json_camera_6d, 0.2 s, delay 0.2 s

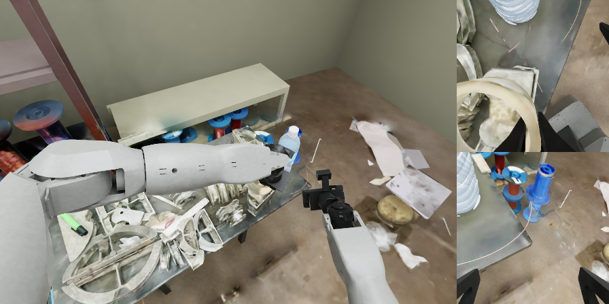R 333 143 843, 7 -21 98, 99 -14 -10, 89. L 150 107 771, 16 42 89, 81 46 -36, 11. Base. Camera 794, 2 -65 -76
{"right": {"position": [0.333, 0.143, 0.843], "rotation": [-0.155, -0.969, -0.194, 0.985, -0.137, -0.104], "gripper": 0.089}, "left": {"position": [0.150, 0.107, 0.771], "rotation": [0.560, -0.785, 0.265, 0.812, 0.456, -0.364], "gripper": 0.011}, "base": [0.000, 0.000, 0.000]}

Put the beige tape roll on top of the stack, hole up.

{"right": {"position": [0.333, 0.143, 0.843], "rotation": [-0.155, -0.969, -0.194, 0.985, -0.136, -0.103], "gripper": 0.089}, "left": {"position": [0.150, 0.115, 0.780], "rotation": [0.560, -0.785, 0.265, 0.812, 0.456, -0.364], "gripper": 0.000}, "base": [0.000, 0.000, 0.000]}
